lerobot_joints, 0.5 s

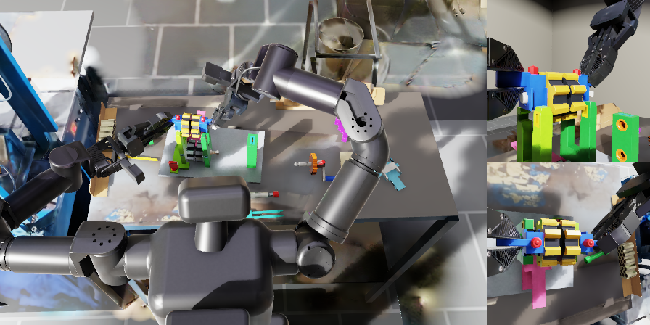R joints 45 -149 -64 -98 -90 44 39, 463 8 234, 6 50 -86, 99 -11 0, 9. L joints -79 86 -92 -119 -15 -17 16, 479 152 228, 62 -78 -1, 0 1 -100, 19. Camera -323 -65 1276, 52 -1 -85, -2 -100 0
{"right_j1.pos": 45.4, "right_j2.pos": -149.1, "right_j3.pos": -64.3, "right_j4.pos": -97.8, "right_j5.pos": -89.9, "right_j6.pos": 44.2, "right_j7.pos": 39.1, "right_grip.pos": 9, "left_j1.pos": -79.0, "left_j2.pos": 86.2, "left_j3.pos": -91.9, "left_j4.pos": -119.4, "left_j5.pos": -15.4, "left_j6.pos": -17.3, "left_j7.pos": 15.5, "left_grip.pos": 19}

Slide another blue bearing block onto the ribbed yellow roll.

{"right_j1.pos": 46.8, "right_j2.pos": -148.7, "right_j3.pos": -63.9, "right_j4.pos": -98.8, "right_j5.pos": -89.5, "right_j6.pos": 43.1, "right_j7.pos": 37.6, "right_grip.pos": 0, "left_j1.pos": -77.8, "left_j2.pos": 85.4, "left_j3.pos": -93.0, "left_j4.pos": -118.4, "left_j5.pos": -17.1, "left_j6.pos": -16.9, "left_j7.pos": 17.6, "left_grip.pos": 4}
